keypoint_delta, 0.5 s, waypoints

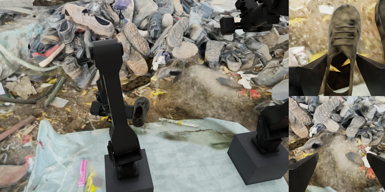R 355 327 787, -13 66 74, 98 -1 18, 86. L -140 693 690, 0 86 51, 99 7 -11, 46. Camera 721, 0 64 77, 100 0 0

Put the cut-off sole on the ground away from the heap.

R500500500 L500500500520501498480499502
